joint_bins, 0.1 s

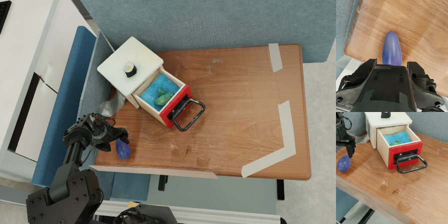R joints 31 2 37 -4 47 3, 221 120 62, -1 1 -100, 50 -86 -1, 46. Camera 15 -248 765, 38 30 -87, 17 -95 -25

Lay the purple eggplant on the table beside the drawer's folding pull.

129 133 130 125 120 133 241
